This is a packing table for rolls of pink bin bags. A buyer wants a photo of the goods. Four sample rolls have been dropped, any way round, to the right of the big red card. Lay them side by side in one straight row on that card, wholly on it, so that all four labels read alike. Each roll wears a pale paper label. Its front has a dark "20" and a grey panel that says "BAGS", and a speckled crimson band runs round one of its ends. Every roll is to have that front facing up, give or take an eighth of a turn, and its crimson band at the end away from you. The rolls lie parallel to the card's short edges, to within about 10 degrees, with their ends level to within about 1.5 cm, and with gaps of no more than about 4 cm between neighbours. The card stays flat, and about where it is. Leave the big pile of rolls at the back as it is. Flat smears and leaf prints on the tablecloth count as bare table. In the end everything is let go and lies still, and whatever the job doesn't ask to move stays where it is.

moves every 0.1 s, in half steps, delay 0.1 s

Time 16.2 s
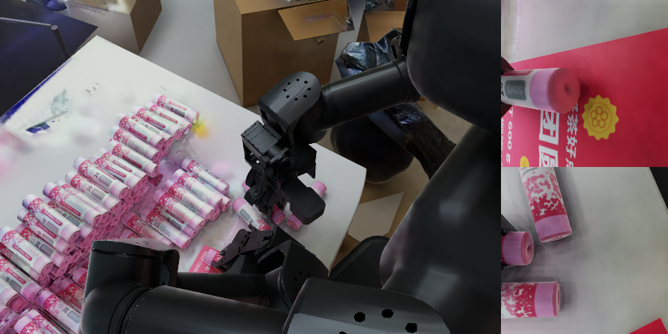C558 R515734370505600493422499438020e587651396 L489731341451583526455502411017e469632289

R503500503501500499482 L497506503500498500514
R504498501501500499482 L497502500500500500514
R504472501 L501486499500500500511
R503448500 L507470496
R497434503492506500490 L513440496
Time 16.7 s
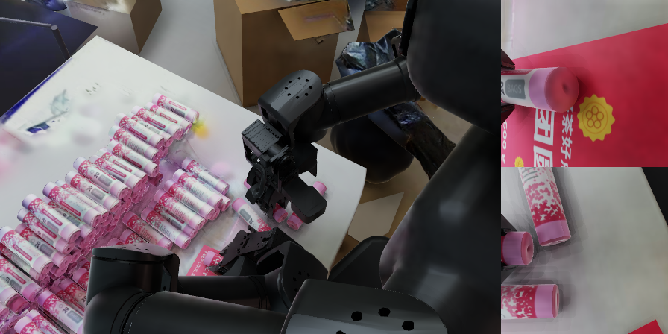C558 R516729370506600494422501437020e588651397 L490729341451583526456502410029e469632288

R497432506484512498490 L518420493503502500500e477466494
R498438518469528491490 L531432514510514499519e483474494
R500444523453542484490 L539456534514524497519
R500450534448552481490 L548468554520532497513
R500452534445552481490 L553474566525538497500
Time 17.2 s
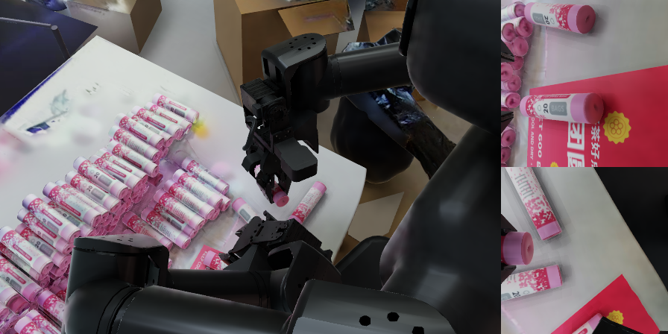C558 R516713372510591460408493462020e591648400 L499715347457580541443511419047e466627289

R503454531444552480490 L552476567527540496500
R503454531444552480490e522492514 L549476564527540499500
R504454530444552480490e528492512 L545470565528538500500e496498496
R505454534445552478490 L543470564528538500500e497500491
R504452530442552478490 L539468563528536500500
